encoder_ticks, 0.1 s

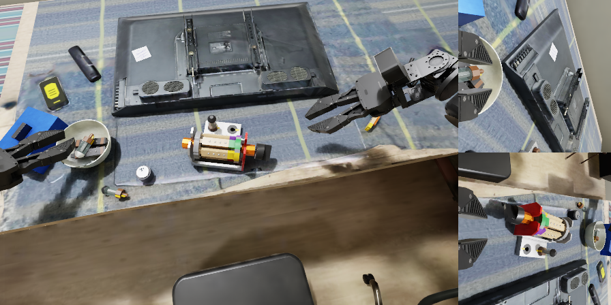R joints -85 -79 88 -103 -51 16 64, 458 -234 142, 7 71 -70, 100 -9 0, 28. L joints -62 88 -74 -90 68 5 -40, 527 392 121, 62 -59 -51, -70 -72 -1, 34. Camera 184 30 691, 38 -7 -92, -17 -98 0
1076,1144,3051,874,1468,2229,2775,28,1348,3051,1202,1020,2825,2110,1597,34

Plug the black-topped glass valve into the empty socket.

1076,1144,3051,874,1468,2229,2775,29,1315,3049,1228,992,2706,2169,1522,35
